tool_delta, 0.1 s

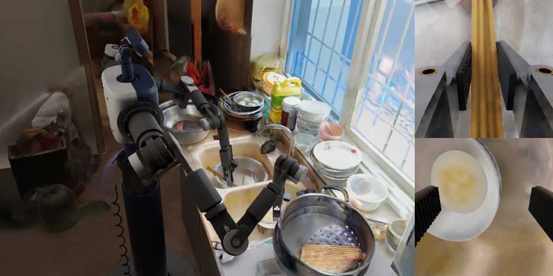R 278 1190 1204, 6 97 24, -8 25 -97, 73. L 114 1312 1520, 15 97 -20, -35 -14 -93, 19. Camera 1358, 0 56 83, 100 0 0

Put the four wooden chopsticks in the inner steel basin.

R544455476495507488502 L501500495500500499481
